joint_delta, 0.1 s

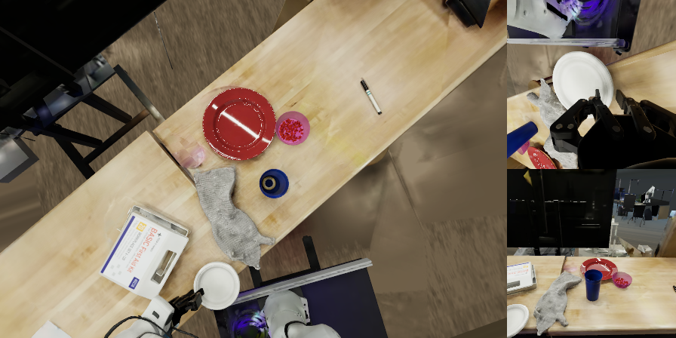R joints 17 -13 46 -151 -5 120 63, 188 258 28, 1 -43 -90, -1 90 -43, 37. Camera 459 -26 897, 7 -3 -100, -30 -95 0

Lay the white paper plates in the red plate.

R500501500500499500500497
